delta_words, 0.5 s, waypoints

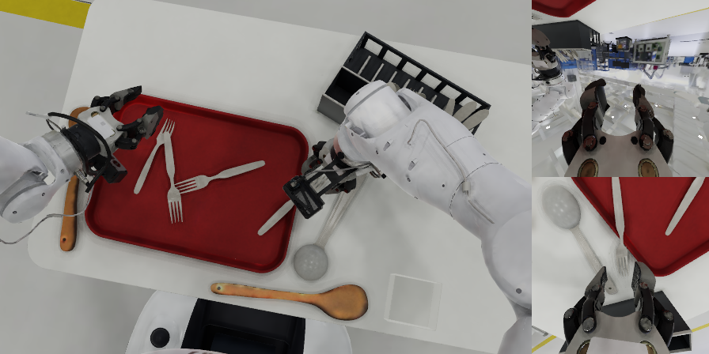R 103 929 153, -28 94 -21, -60 0 80, 45. L -200 806 263, 69 38 61, -67 3 74, 44. Camera 998, 0 99 17, 100 0 0

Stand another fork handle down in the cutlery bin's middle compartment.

R left 2 down 2 away 3 tipaway 1 ccw 4 tipright 1 open 1 L left 2 away 1 tipaway 0 open 1
